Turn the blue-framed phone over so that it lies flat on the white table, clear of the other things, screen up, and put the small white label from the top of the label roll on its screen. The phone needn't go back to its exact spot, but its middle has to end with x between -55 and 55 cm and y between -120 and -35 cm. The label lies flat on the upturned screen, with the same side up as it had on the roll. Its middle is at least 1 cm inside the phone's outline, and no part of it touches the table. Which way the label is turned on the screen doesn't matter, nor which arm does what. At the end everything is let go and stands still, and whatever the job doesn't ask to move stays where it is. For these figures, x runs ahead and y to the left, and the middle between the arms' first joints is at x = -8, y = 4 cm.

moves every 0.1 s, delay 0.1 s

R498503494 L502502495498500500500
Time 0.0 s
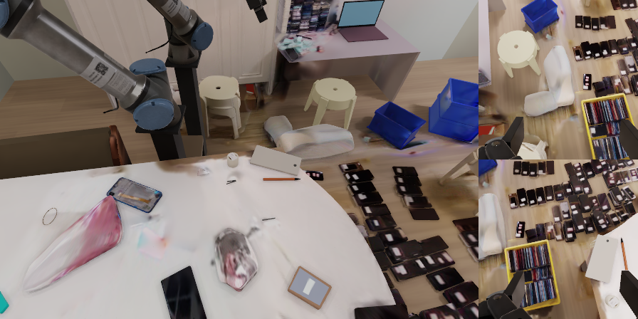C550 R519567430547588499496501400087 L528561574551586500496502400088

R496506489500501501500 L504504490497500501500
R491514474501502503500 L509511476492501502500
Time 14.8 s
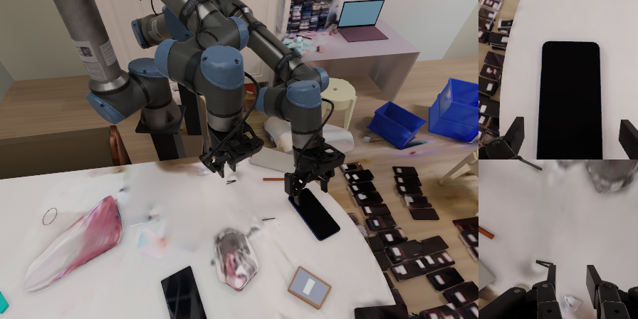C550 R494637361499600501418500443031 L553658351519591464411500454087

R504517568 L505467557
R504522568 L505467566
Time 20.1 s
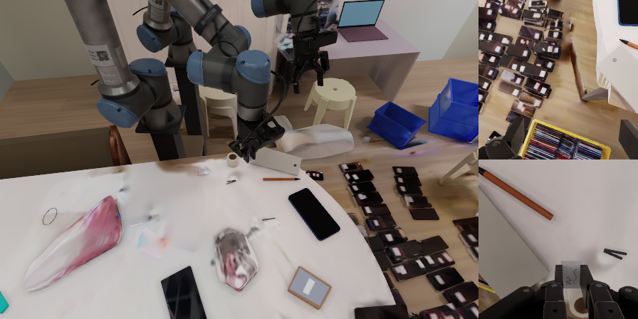C550 R512651381500600500418500443018 L558625428519591463411500454087

R550500460
R550500460
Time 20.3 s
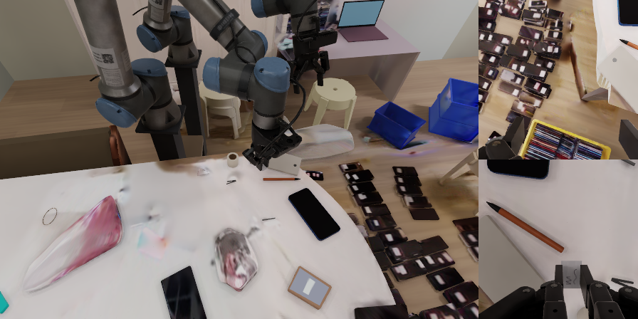C550 R522651373500600500418500443018 L558625428519591463411500454087

R549500460
R549501460
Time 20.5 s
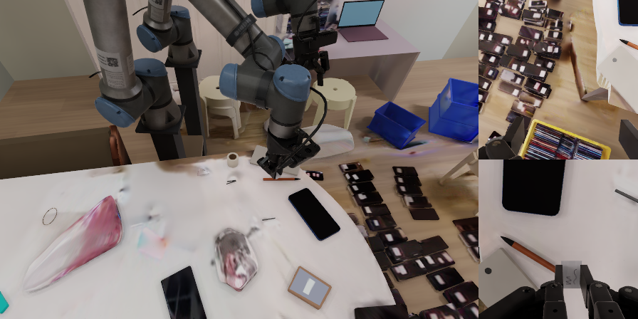C550 R531651366500600500418500443018 L558625428519591463411500454087

R549501460
R546508463
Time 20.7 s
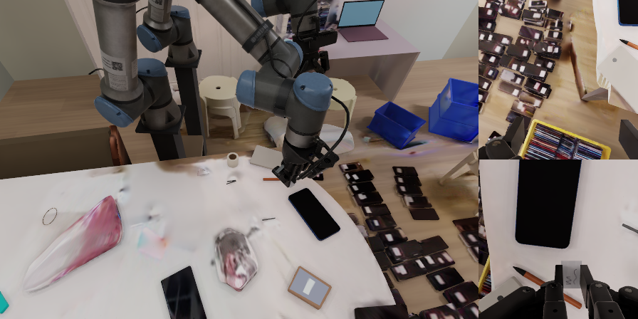C550 R540651359500600500418500443018 L558625428519591463411500454087

R542514466
R530516476
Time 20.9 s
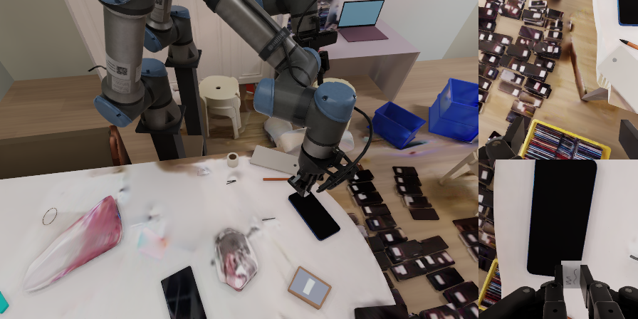C550 R549652352500600500418500443018 L558625428519591463411500454087

R520513484
R508507493
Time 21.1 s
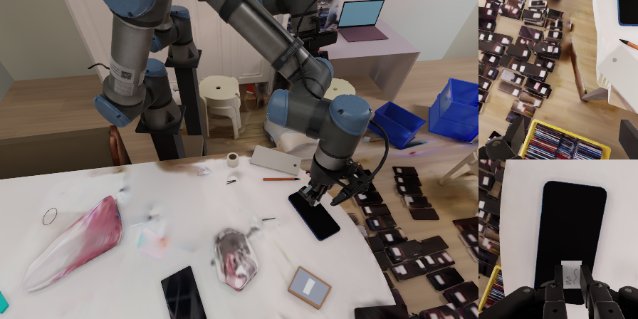C550 R554655348500600500418500443018 L558625428519591463411500454087

R504503496
R501499499
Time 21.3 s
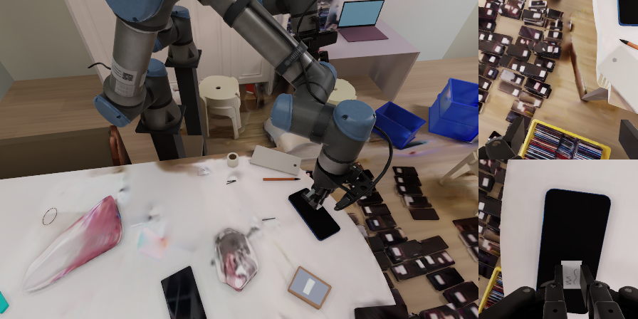C550 R556657346500600500418500443018 L558625428519591463411500454087

R500499500
R500500500
hold
R500505499
R500511499
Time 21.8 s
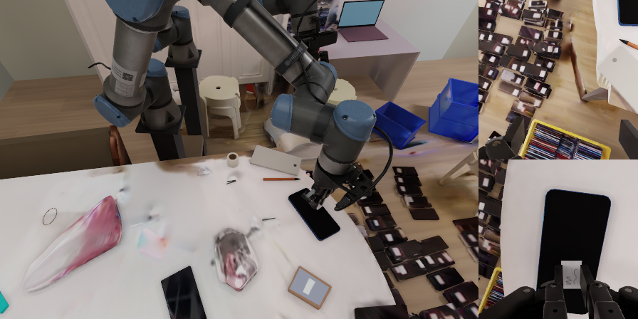C550 R556657346500600500418500443018 L558625428519591463411500454087

R500519498
R500523498
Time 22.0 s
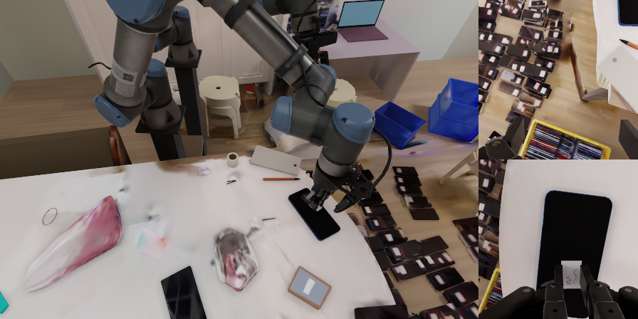C550 R556659346500600500418500443018 L558625428519591463411500454087

R500519499
R499513500
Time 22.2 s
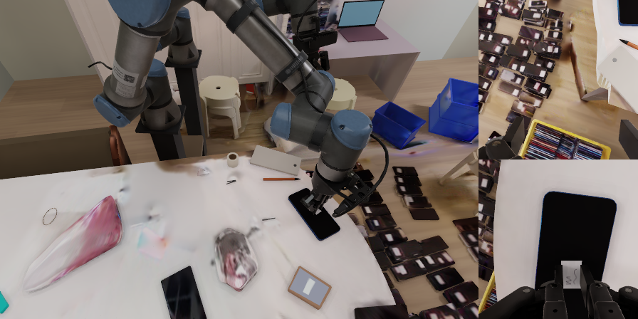C550 R556663346500600500418500443018 L558625428519591463411500454087

R499507501
R499506501
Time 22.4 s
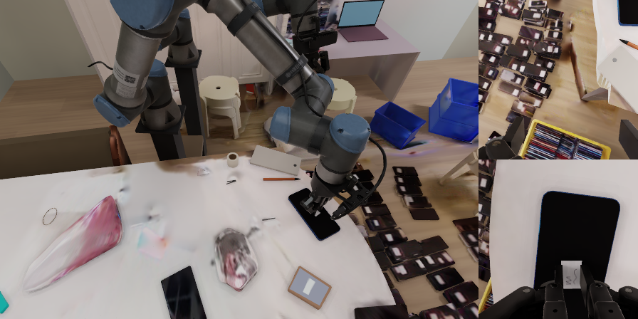C550 R556665346500600500418500443018 L558625428519591463411500454087

R500504500500500501522
R500503500500500501522
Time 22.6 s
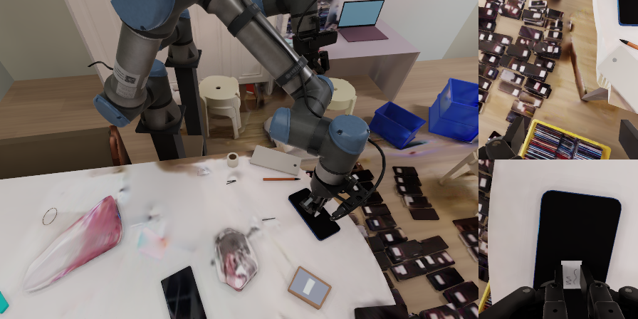C550 R556665346500600500418500443018 L558625428519591463411500454087

R500501500500500500522
R500500501500500500513
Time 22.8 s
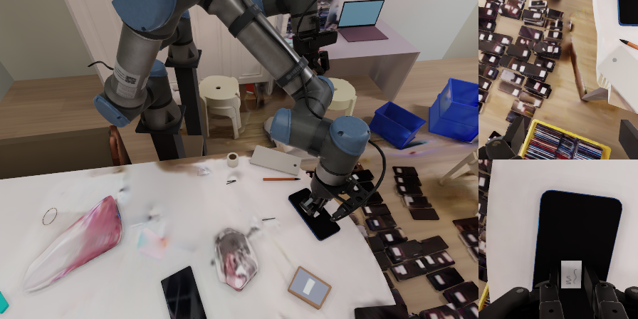C550 R556666345500600500418500443033 L558625428519591463411500454087

hold
hold
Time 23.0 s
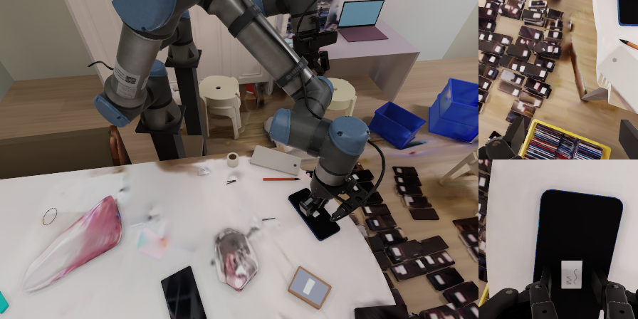C550 R556666346500600500418500443040 L558625428519591463411500454087

hold
hold
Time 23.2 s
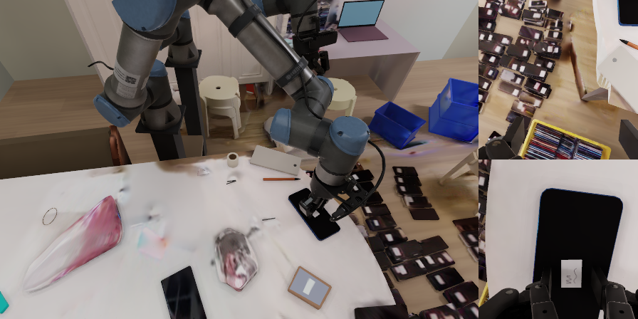C550 R556666346500600500418500443040 L558625428519591463411500454087

R501493499
R500486499
R500470500
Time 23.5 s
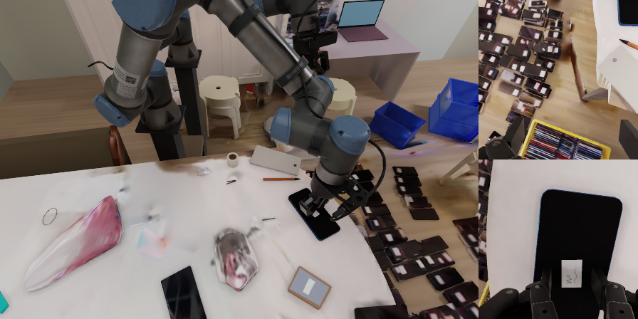C550 R556665346500600500418500443040 L558625428519591463411500454087

R499458501
R496450506500500500540
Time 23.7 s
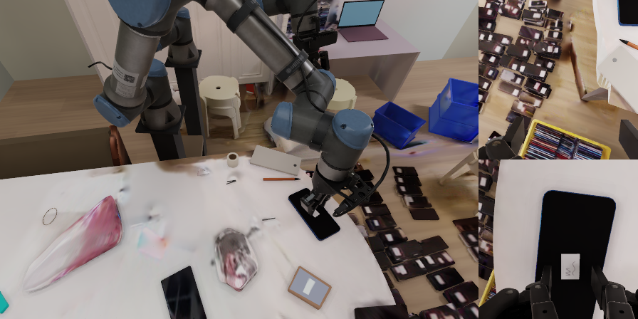C550 R556659346500600500418500443040 L558625428519591463411500454087

R492451511500500500540
R489456517500500500540
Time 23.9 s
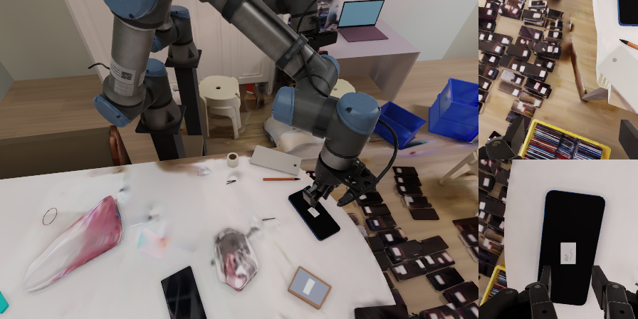C550 R555650347500600500418500443047 L558625428519591463411500454087

R486462520500500500534
R488474517500500500522
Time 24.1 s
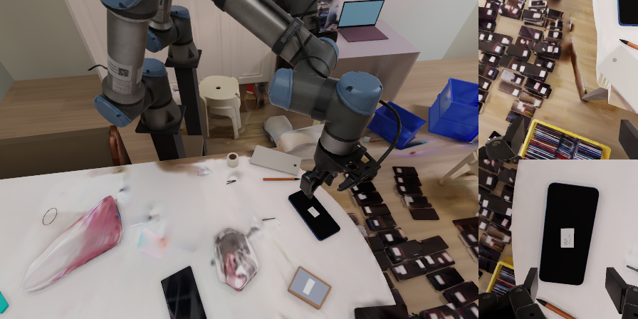C550 R553642350500600500418500443071 L558625428519591463411500454087

R491483512500500500509
R496493505
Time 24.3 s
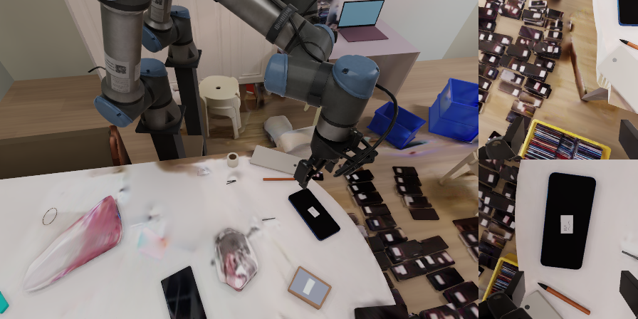C550 R551637353500600500418500443087 L558625428519591463411500454087

R497498503
hold
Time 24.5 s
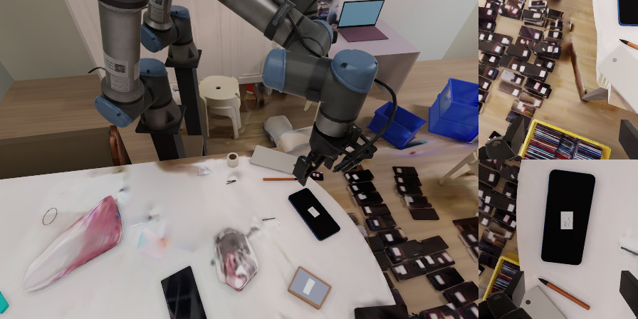C550 R551636354500600500418500443087 L558625428519591463411500454087

hold
hold
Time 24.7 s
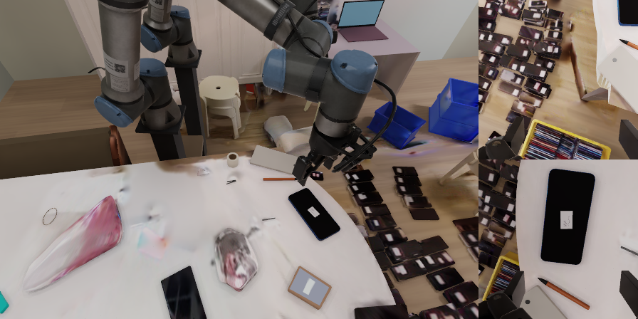C550 R550636354500600500418500443087 L558625428519591463411500454087

hold
hold
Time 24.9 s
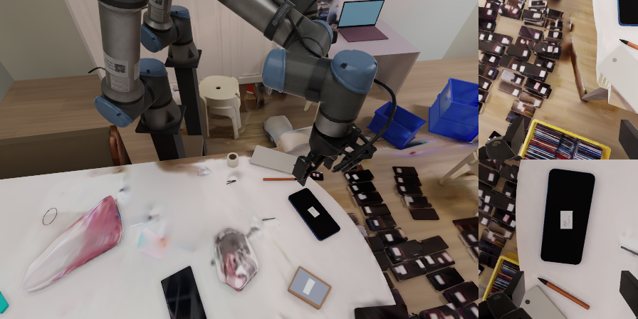C550 R550636354500600500418500443087 L558625428519591463411500454087

hold
hold
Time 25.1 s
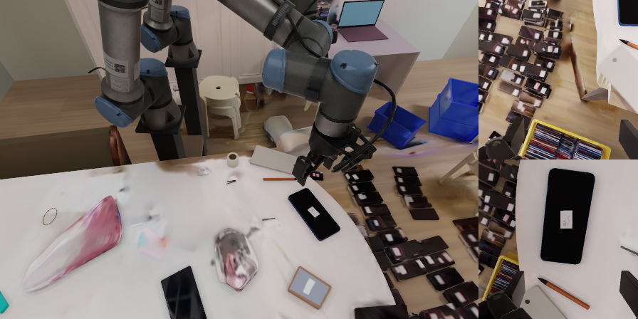C550 R550636354500600500418500443087 L558625428519591463411500454087

hold
hold
